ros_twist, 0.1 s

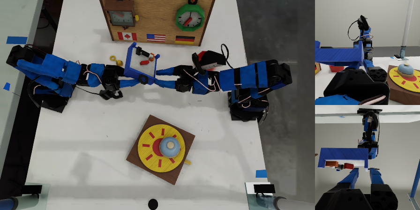R -1 -33 164, 3 100 -1, -100 3 0, 19. L -11 33 155, -1 -100 1, -100 1 0, 6. Camera -258 -45 623, 37 2 -93, 7 -100 0

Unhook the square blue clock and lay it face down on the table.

right_twist: {linear: {x: 0.000, y: 0.001, z: -0.013}, angular: {x: 0.00, y: 0.00, z: 0.00}}
right_gripper: {position: 0.019}
left_twist: {linear: {x: 0.000, y: 0.000, z: 0.000}, angular: {x: 0.00, y: 0.00, z: 0.00}}
left_gripper: {position: 0.000}
